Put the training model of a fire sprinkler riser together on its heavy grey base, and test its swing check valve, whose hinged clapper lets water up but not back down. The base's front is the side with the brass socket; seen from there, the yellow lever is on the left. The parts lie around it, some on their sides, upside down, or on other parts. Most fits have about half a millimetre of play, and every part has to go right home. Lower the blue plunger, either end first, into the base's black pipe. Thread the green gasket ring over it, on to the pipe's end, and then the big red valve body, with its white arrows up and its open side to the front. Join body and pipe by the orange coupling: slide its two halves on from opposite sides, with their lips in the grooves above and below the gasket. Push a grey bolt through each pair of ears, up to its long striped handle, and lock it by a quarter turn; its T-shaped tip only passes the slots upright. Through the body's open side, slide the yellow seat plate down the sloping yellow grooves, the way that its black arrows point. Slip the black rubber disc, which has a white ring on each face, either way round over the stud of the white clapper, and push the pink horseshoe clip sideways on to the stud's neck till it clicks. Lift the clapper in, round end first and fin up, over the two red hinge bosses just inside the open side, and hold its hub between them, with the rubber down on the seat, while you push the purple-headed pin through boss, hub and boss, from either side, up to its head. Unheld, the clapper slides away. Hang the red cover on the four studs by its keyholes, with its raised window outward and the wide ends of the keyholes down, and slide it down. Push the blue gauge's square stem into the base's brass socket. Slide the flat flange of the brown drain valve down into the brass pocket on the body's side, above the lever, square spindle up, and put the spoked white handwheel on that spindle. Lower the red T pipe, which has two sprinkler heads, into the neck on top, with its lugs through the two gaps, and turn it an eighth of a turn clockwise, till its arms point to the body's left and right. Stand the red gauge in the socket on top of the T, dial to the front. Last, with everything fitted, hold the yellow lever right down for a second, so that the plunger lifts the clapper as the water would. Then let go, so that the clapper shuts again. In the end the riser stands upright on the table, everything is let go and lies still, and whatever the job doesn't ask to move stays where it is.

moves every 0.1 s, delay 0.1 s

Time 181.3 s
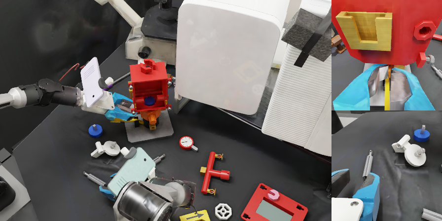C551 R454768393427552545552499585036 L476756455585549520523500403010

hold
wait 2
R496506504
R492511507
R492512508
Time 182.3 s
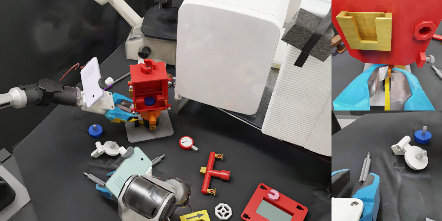C551 R451771396426550545552500585036 L476756455585549520523500403010

R496512504
R498510502
R498510502
R498510502
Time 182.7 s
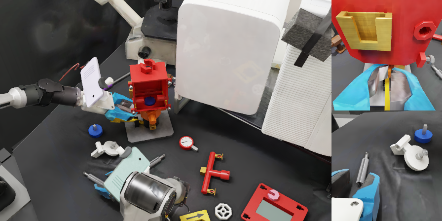C551 R449773398426550545552500585036 L476756455585549520523500403010

R498510501
R500508500
R501506500
R501505499
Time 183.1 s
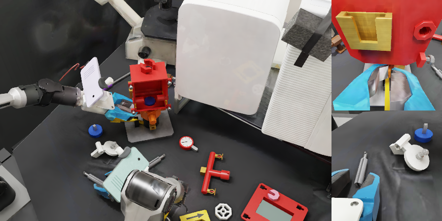C551 R448774398426550545552500585036 L476756455585549520523500403010

R501505499
R501505499
R501505499
R500503499
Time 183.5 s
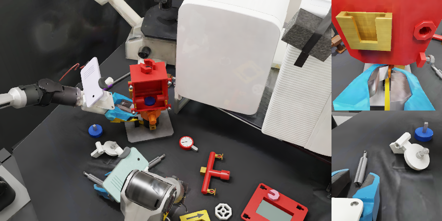C551 R448775398427551545552500585036 L476756455585549520523500403010

R501503499
R501503499
R501503499
R501502499
R501502499
R501502499
R501502499
R501502500
R501502500
R501502500
R501502500
R501502500
R501502500500501500464
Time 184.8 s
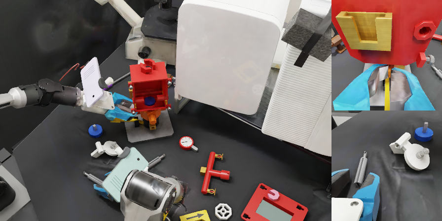C551 R448775398427551545553500585036 L476756455585549520523500403010

R501502500500501500464
R503501502500501499480
R504501503501501499487
R504501503501501499487
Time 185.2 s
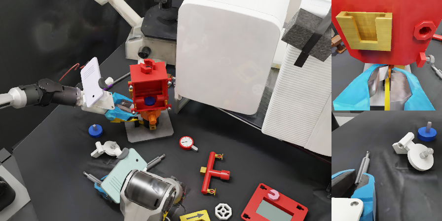C551 R447775397426551545552501585014 L476756455585549520523500403010

R503501503501501499487
R503487503
R503472502
R505453503500503500490
R502437503500503502490
R512430508501507504490
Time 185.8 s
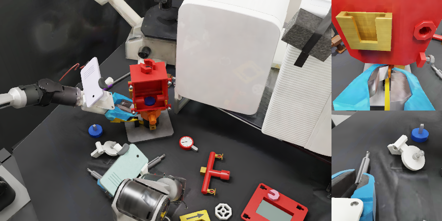C551 R452767400432555548556497583014 L476756455585549520523500403010

R520429510501511506490
R525442511501512506490
R525455511500511505490
R524464511500510504490
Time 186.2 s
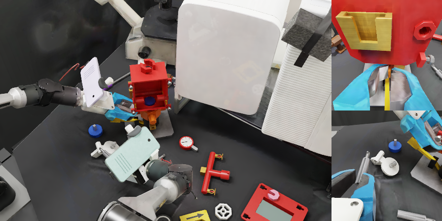C551 R461752405439554559568497573014 L476756455585549520523500403010

R514472506500506504490
R515476508501506504490
R520479511501507504490
R527479515502509503490
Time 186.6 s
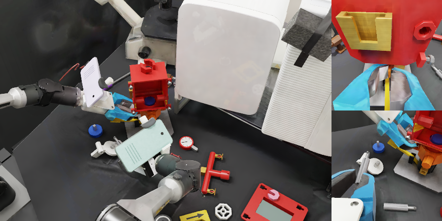C551 R472746410447553566577497563014 L476756455585549520523500403010

R520483512501507503490
R521488515501508503490
R524491518501510504490
R530491523501512504490
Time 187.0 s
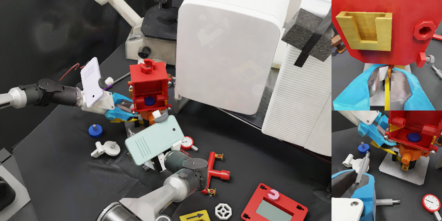C551 R480745414454553571583497556014 L476756455585549520523500403010

R523490519501510504490
R521492521502510504490
R521496524502510504490
R525499528502511504490
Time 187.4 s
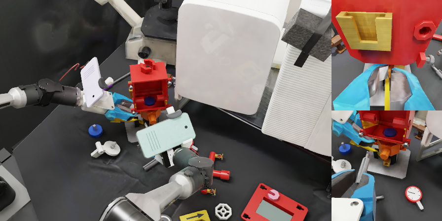C551 R491746420465554577590497544014 L476756455585549520523500403010

R518496523503508503490
R511501523503507503490
R505505524503505503490
R502507525503505503490
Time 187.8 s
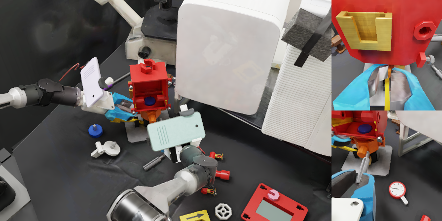C551 R500751428476554581595498530014 L476756455585549520523500403010

R501506522503504503490
R499502518503503503490
R494497516503500503490
R490493515503499503490
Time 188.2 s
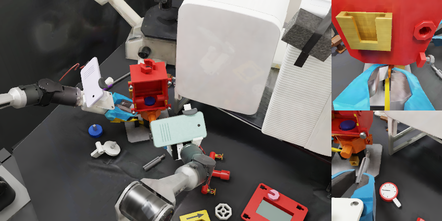C551 R504756433481554582597497524014 L476756455585549520523500403010

R488490514503498503490
R488487515504498503490
R489486515504498503490
R489486515504498503490
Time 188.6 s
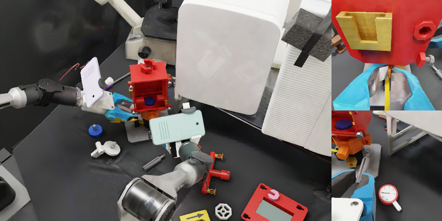C551 R503757435481554582597497524014 L476756455585549520523500403010

R489486514504497503490
R490486511504497503490
R490486508504497503490
R490485507504498503490
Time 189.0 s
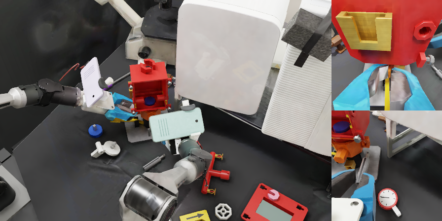C551 R502758438481554582597497524014 L476756455585549520523500403010

R490485506504498503490
R490486506503497503490
R491486505503497503490
R491487504503497503490
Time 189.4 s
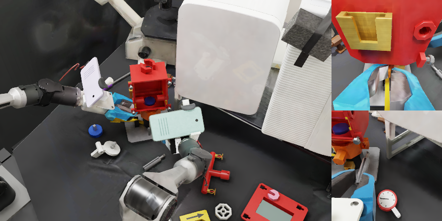C551 R503756439481553583597497524014 L476756455585549520523500403010

R491492501502497503490
R494495500
R497497500
hold
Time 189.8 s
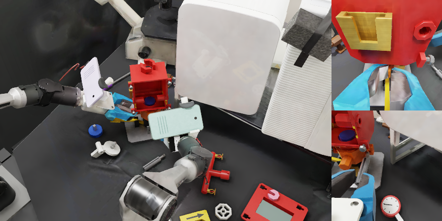C551 R500754440478551583596499526014 L476756455585549520523500403010

hold
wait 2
R500502500498500499490
R500503501496500499490
R501504501497500499490
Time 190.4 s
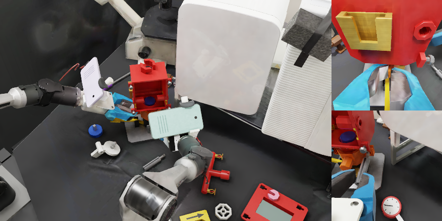C551 R500754440477551583596500527014 L476756455585549520523500403010

R502505500
R503505501
R503505501
R503505502
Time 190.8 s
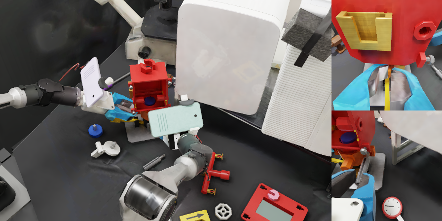C551 R499754440477552582596500527014 L476756455585549520523500403010

R504504502
R504504503
R504504503
R504504504
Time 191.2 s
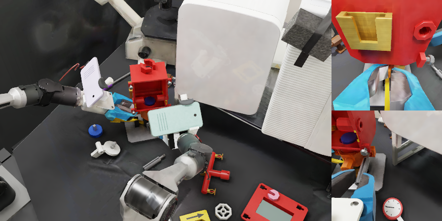C551 R499754441476552582596500528014 L476756455585549520523500403010

R504504504
R500500500500500500490
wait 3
R501501499
R501501498
R503502498499501499490
R504503498
R504503499
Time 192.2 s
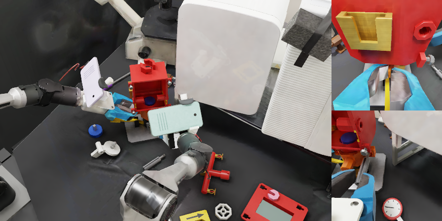C551 R499754441476552582596500528014 L476756455585549520523500403010

R503503499
R503503499
R503503499
R503503499
R503503499
R503502499
R503502499
R503502500
R502501500
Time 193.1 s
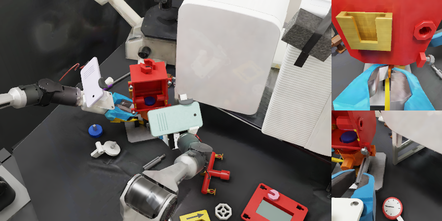C551 R499754440476553582596500528014 L476756455585549520523500403010

hold
hold
hold
hold
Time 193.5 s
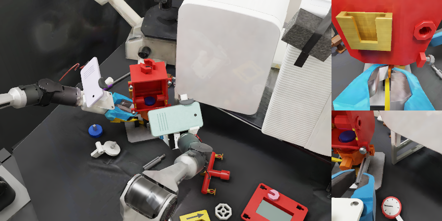C551 R500754441477553582596500527014 L476756455585549520523500403010

R501500500500501500490
R502500500
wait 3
R499500500
R499500501
R499500502
R498500502
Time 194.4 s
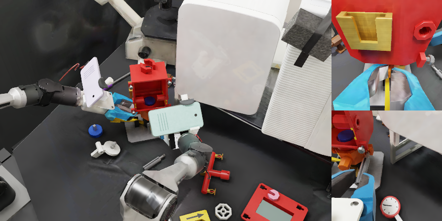C551 R500754441478553582596499527014 L476756455585549520523500403010

R498499503
R498499504
R499499504
R498499506
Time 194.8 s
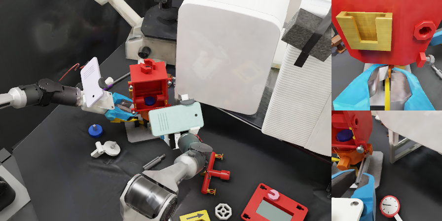C551 R501755441478554582597499526014 L476756455585549520523500403010

R498498508
R497498510
R497497511
R500500500
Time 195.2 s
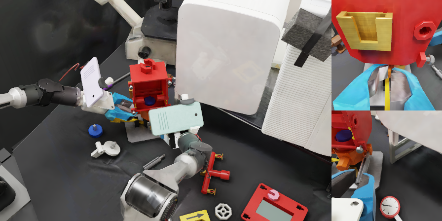C551 R500755441478554581597500526014 L476756455585549520523499403010

R500500500
hold
R498500501
R498499501
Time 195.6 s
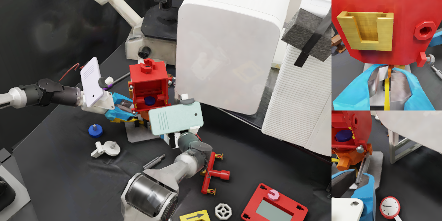C551 R500755441478554581597500526014 L476756455585549520524499403010

R497498500500498500490
R497496499
R497496500
R497496500
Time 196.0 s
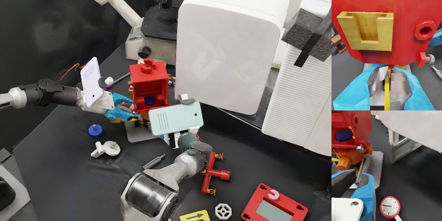C551 R500755441478554581597500526014 L476756455585549520524499403010

R497495501
R497495502
R497495502500497502490
R497495502499497505490
R496496502499498505490
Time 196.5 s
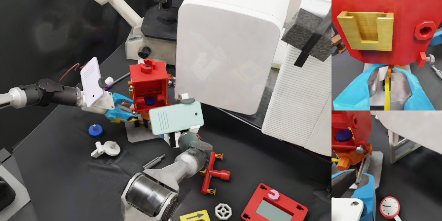C551 R501755441477554581596501527014 L476756455585549520524499403010

R496496502500498503490
R496496502501498499490
R495496502502498496490
R495497502503498494490
